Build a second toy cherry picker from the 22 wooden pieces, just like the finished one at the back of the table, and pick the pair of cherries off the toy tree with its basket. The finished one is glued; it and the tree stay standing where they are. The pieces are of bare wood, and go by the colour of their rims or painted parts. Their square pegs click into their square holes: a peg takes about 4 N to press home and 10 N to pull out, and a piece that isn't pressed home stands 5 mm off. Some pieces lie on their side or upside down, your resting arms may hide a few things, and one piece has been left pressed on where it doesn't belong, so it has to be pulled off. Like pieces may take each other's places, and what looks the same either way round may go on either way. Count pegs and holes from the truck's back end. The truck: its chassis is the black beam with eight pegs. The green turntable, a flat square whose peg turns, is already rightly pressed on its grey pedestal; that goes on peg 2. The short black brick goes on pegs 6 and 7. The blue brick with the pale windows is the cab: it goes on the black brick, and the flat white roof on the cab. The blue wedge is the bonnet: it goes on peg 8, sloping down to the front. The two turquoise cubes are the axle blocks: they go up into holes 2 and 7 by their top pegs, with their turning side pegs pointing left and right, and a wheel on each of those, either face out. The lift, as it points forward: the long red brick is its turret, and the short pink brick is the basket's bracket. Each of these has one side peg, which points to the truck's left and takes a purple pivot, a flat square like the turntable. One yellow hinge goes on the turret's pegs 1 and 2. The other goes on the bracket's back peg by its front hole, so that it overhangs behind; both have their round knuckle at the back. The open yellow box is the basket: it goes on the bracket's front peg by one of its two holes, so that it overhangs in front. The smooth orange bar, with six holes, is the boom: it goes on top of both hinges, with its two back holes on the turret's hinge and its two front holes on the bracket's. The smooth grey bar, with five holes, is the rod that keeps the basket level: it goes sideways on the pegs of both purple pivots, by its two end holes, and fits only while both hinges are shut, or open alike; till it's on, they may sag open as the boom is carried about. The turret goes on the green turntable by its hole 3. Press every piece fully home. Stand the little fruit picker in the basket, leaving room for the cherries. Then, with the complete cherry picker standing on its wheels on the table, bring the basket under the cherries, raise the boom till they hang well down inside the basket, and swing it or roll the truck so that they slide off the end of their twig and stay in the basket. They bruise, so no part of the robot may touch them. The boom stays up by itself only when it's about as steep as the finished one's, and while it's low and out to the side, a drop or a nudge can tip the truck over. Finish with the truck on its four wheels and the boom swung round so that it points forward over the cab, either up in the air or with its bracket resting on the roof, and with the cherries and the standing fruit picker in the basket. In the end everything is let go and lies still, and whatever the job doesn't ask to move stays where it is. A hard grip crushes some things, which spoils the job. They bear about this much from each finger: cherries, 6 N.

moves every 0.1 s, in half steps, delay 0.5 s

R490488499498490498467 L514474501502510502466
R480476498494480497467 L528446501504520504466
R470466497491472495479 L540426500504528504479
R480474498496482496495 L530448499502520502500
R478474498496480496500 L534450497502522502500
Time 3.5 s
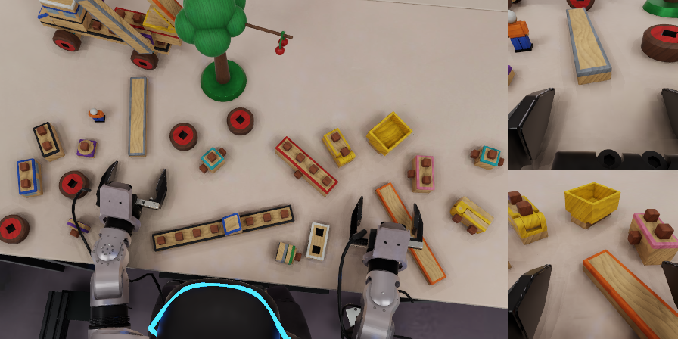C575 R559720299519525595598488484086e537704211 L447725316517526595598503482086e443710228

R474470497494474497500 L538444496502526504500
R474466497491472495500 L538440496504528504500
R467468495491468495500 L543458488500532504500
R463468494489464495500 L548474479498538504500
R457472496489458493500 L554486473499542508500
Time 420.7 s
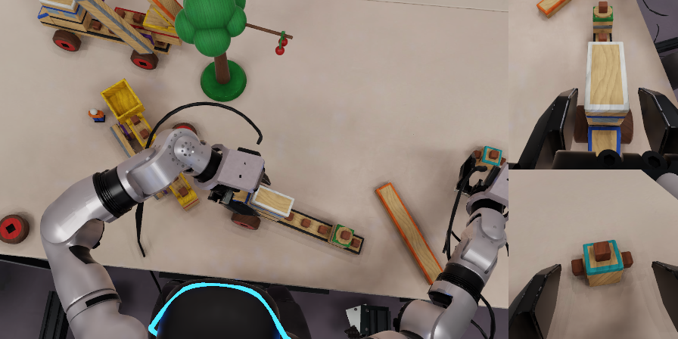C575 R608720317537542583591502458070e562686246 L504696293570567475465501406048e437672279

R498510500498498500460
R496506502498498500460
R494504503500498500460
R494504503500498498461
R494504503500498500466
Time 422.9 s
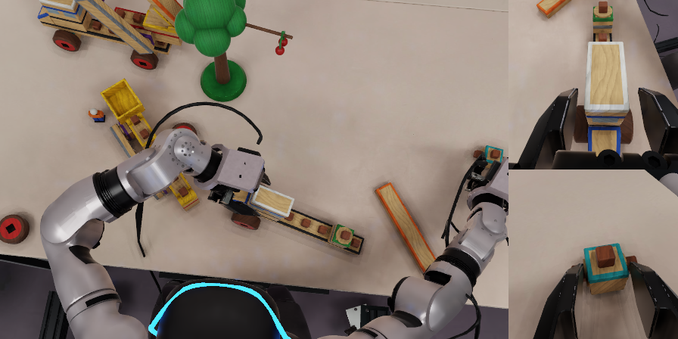C575 R609721320536544582592501460034e561682254 L504696293570567475466501406059e435673278

R457462510498456478490 L468500519479470468500
R443458516504454479490 L460494520481468470500
R436450523508454483490 L450492521483466474500
R427454517515458490490 L445490518486466477500
R417456514520462496490 L445490516488466481500
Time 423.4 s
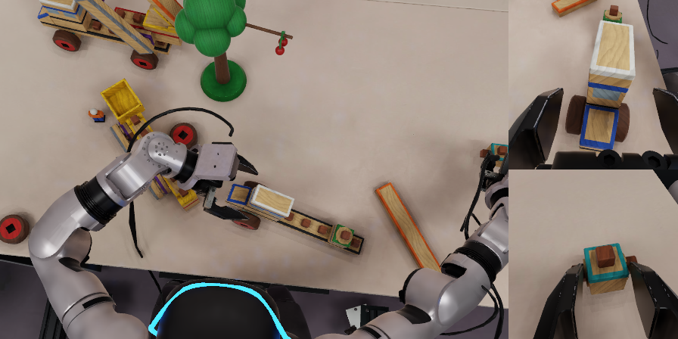C575 R608714319523552582597493477034e563677253 L498699296584551480483490402072e429678272

R421456514522470502490 L453488511492472485500
R421450516527474505490 L457488510495474486500
R423452512529478507490 L457490510495476486500
R416456508529478509490 L451492511493474489500
R439456512525484508490 L467492507495482490500
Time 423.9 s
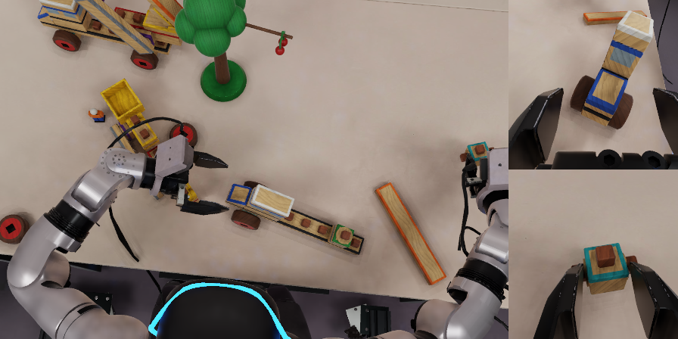C575 R594713318501553585598483509034e566679244 L486700301594535498506478403072e422681263

R441456510523486508490 L465492508495480490500
R436458504523486508490 L459494508493476491500
R420462500521482510490 L447496509491472491500
R444458504521486508490 L465492508495480492500e491498475
R445460497509490507490 L460492504497480494500e489494469
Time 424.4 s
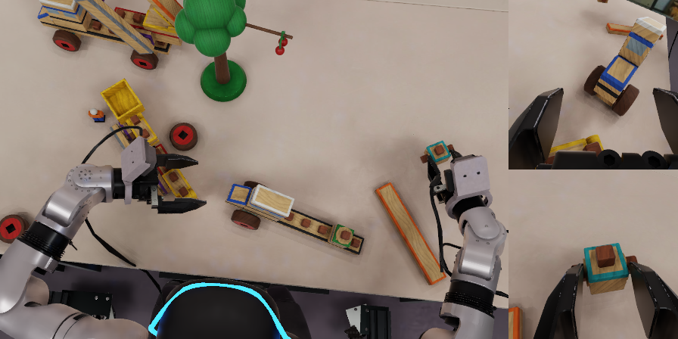C575 R577710318483543589596486525034e567682236 L476699302595528514522472407072e416679255

R440462488499492508490 L448496501498476496500
R424462482493490509490 L435496496496472498500
R445464489497494508490 L456488500500480496500
R451482489495496507490 L449488497502478500500
R450500487493496507490 L437492490500474502500
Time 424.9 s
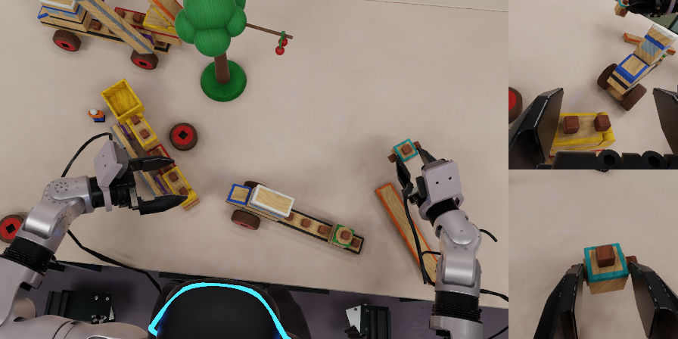C575 R563708317472536589593489534034e566684232 L468699304593524528535466413072e413677248

R442510484491494507490 L422494484499470506500
R461534490495496507490 L427482489505472506500
R481554496 L427478493507472505500
R498566504 L425478493507472505500
R507546505 L447482497506480503500
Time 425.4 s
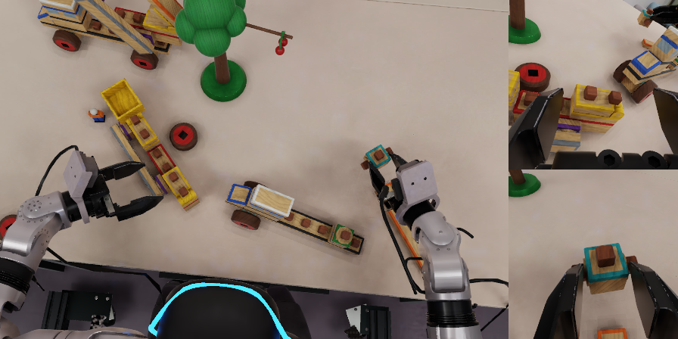C575 R550707313465543583592497540034e566683230 L454701301586528544551463422072e411672240

R509522505506502497490 L443488492503480506500
R509502505506500497490 L432498485499476508500
R507498507506500499490 L417504478495470511500
R507498505506502499490 L417510476497472512500
R507498505 L419520472497474514500
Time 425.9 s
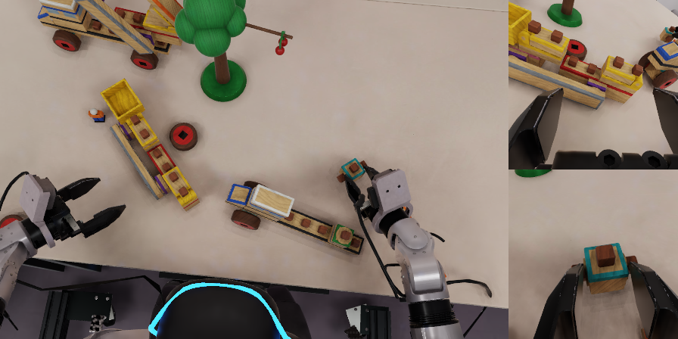C575 R543720311462546580591503541034e564688230 L438699298573531561568466435072e411665230

R506500503 L418528468498474516500
R506500501 L443524474495482513500
R508502501 L445530469495484515500
R508502499 L440540466496484517500
R508504499 L429550457494480521500
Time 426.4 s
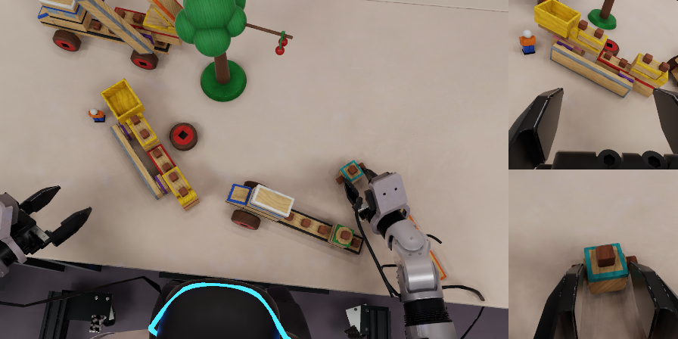C575 R543721311462544581591502542034e563690230 L423699294559534573581471448072e411665223

R508504499 L448544463491486515500
R508504499 L448542461493486515500
R508504499 L441546458494484517500
R508504499 L431554451492480519500
R508504499 L448544459491486515500
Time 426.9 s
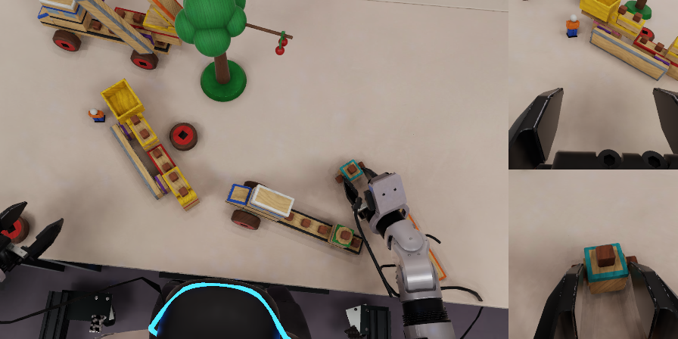C575 R543721312461543581591501542034e562690230 L410704289544539581590481460072e413667218

R508504497 L451552471491486515500
R508504497 L446562479492484517500
R508504497 L444568480490482519500
R508504497498502500515 L461552476487488513500
R508504497498502500515 L481532476489494507500
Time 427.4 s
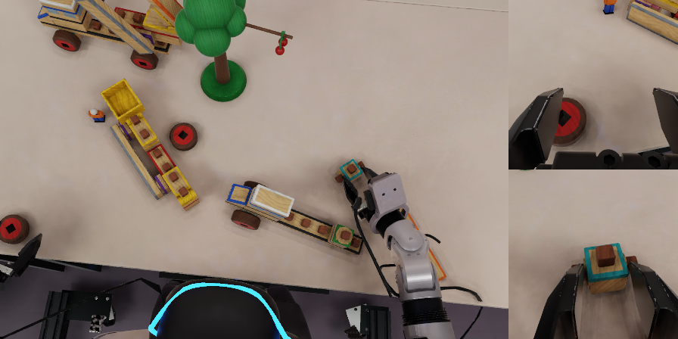C575 R543721312461543582591501543034e562690230 L399711283530543585595491471072e414673217

R508504497498502500514 L492518479490498503500
R508492503 L496512484492500501500
R509490505 L496510484492500501500
R504490504 L497510486492500501500
R502492502 L497508488
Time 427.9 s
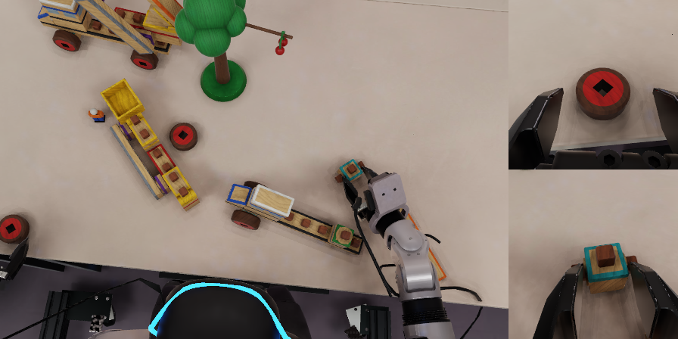C575 R543723311461545581591502542046e562690230 L391719283519546587598500479072e414679219

R502484498 L497504494
R502476496 L499504494
R505456487
R504442483
R501444490497488492500
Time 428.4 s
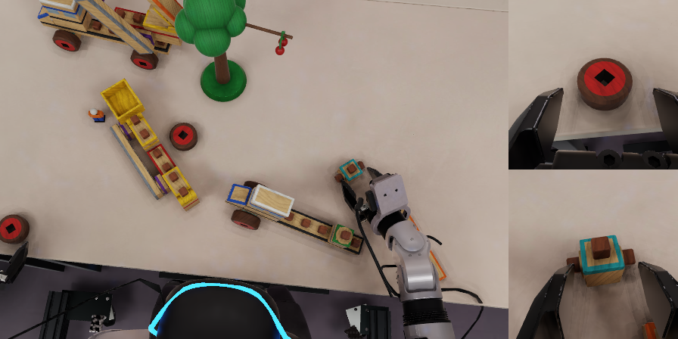C575 R545723311462545581591502541048e563690229 L391720282519548586598500479072e414678219

R496456498494476482500
R494468503489468475500
R494476501487466473500
R498488500485468471500
R502494500485468471500
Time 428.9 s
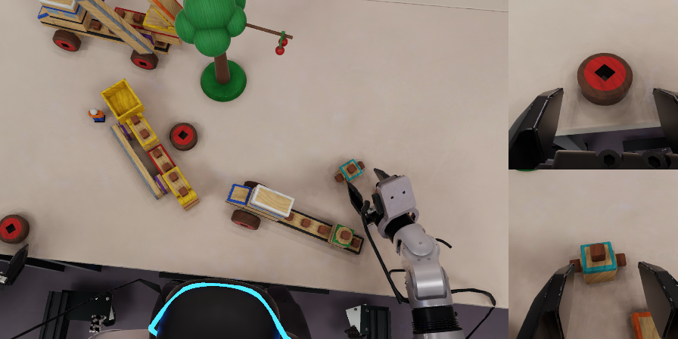C575 R546715309462546581590498543048e565685228 L391721281519549585598500479072e414678219

R504502500485468469500
R506506497485468469500
R508510497487468469500
R508510499487468469500
R508510499487468467500
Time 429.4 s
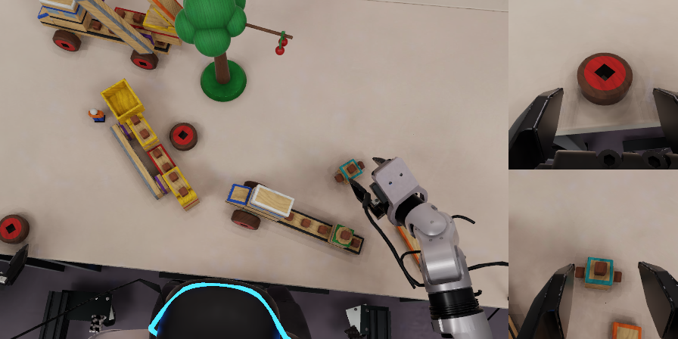C575 R544708310453559566574486566048e569676235 L391721281519549585598500479072e414678219

R508510499487468467500
R508512499487468467500
R508510501487468467500
R508508501487468467500
R510508501487468467500
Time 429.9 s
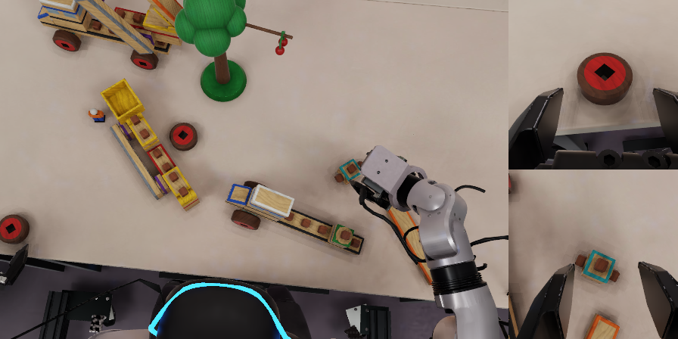C575 R543708310452574547549478584048e568671243 L391721281519549585598500479072e414678219

R510508501487466467500
R510506503489466467500
R508504503489466467500
R508504503489468467500
R508506503489468467500
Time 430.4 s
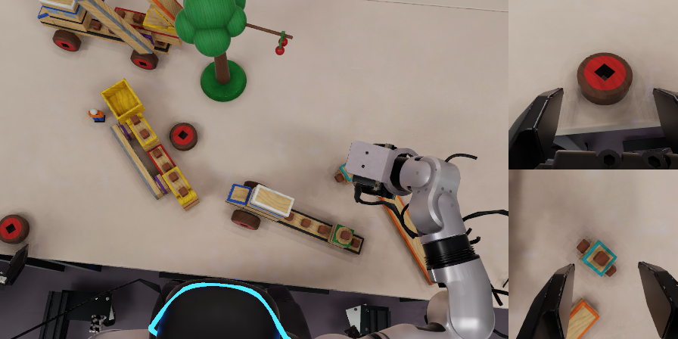C575 R543709309460587528520478596048e566669251 L391721281519549585598500479072e414678219

R508510503489468467500
R509514505489468469500e479478532
R509516505489466469500e477476530
R508522503491474475500
R504528500492484485500
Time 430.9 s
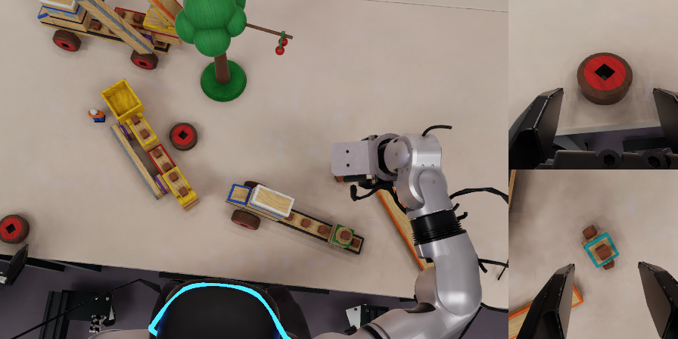C575 R543710310476596512488484598048e562667259 L391721281519549585598500479072e414678219

R504520504497492488500
R505514508499494490500
R505512508501494492500
R503510510501494492500e491486509
R503512510501494492500e491484511
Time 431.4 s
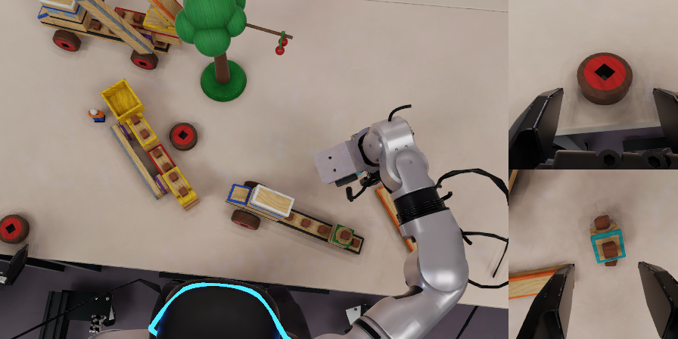C575 R544714309493600501464497593048e558665264 L391721281519549585598500479072e414678219

R503510506499496494500
R500506502
R499496506
R499494508
R499492508
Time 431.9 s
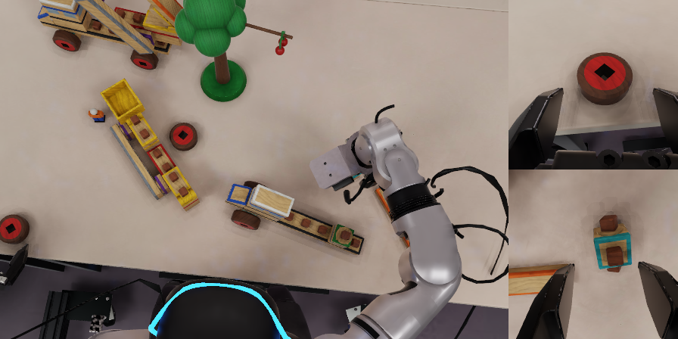C575 R545718310501600500458500591048e556665266 L391721281519549585598500479072e414678219

R499492508
R499494506
R498496504
hold
hold
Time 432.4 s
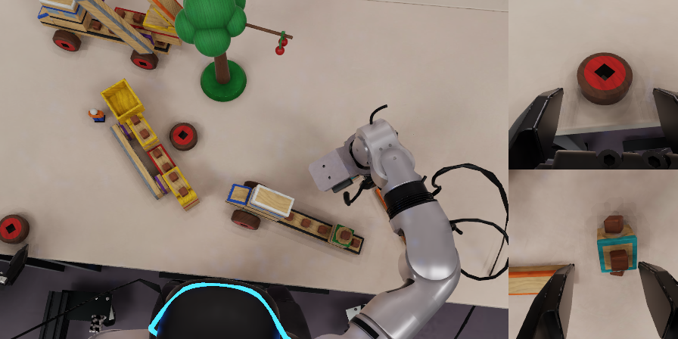C575 R546719310502600499457502590048e556665267 L391721281519549585598500479072e414678219

hold
hold
L501506508
L502514516502500500500
L502516520
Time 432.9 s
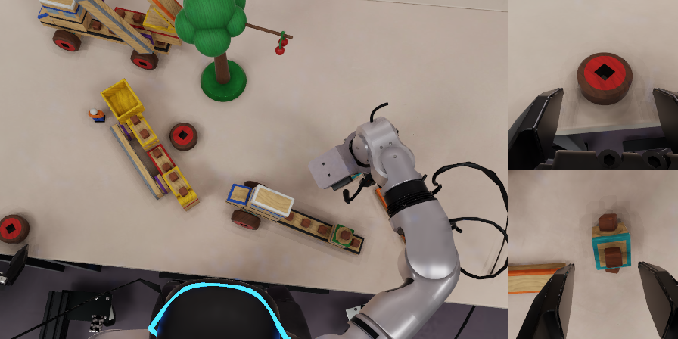C575 R545719311501600500458501591048e556664267 L391721281519549585598500479072e414679220

L502518516
L503514514
L503510512
L503510510
L503510514
L501508512
L501506508
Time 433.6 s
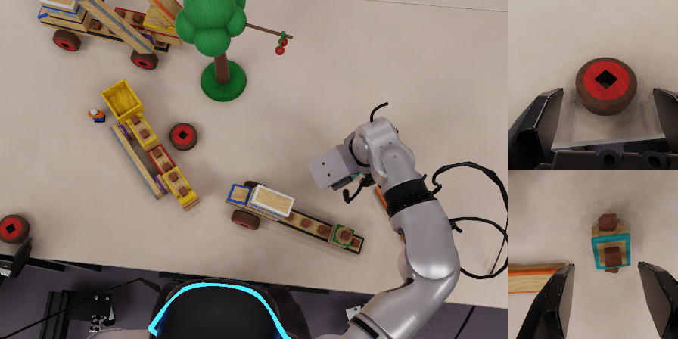C575 R545719311501600500458501591048e555664267 L391723285519548586598500478072e415681222

L501506506
L503504506500500500460
L502502504500500500460
L502500502500500500460
L502500504500500500460
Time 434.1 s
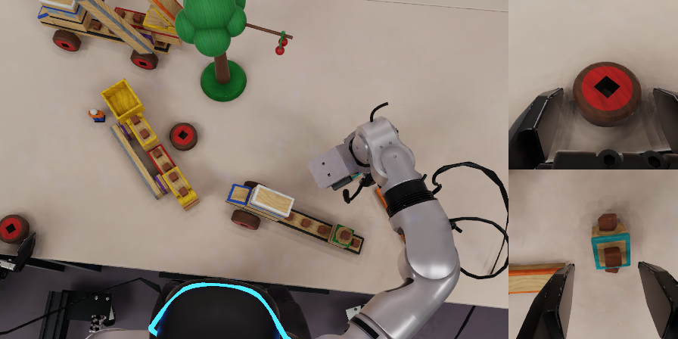C575 R545719311501600500458501591048e555664267 L391725287519548586598500479072e415683224

L502500504500500500460
L500500502500500500460
hold
hold
hold
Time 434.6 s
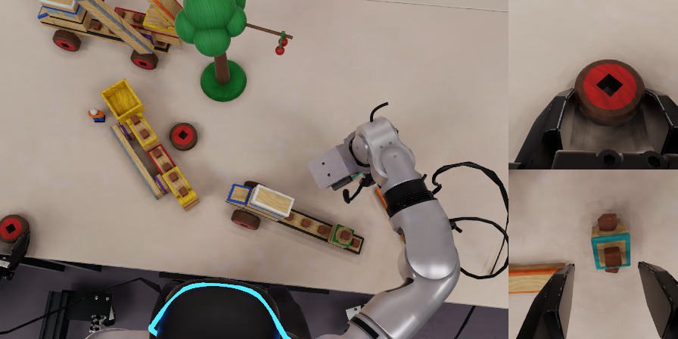C575 R545719311501600500458501591048e555664267 L391725287518548586598500479051e415683224

hold
R496510504500490502500
R493518509500480502500
R495526507500480502500
R502526502500488498500
R506524499500494498500
R506520499
R508520497
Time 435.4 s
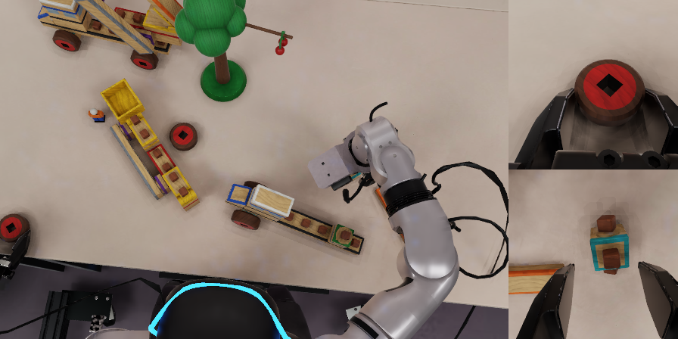C575 R544720312499600500453500588048e555665267 L391725287518548586598500479051e415683224

R508522497
R506520497
R506516497
R508512495
R508510495498500498460
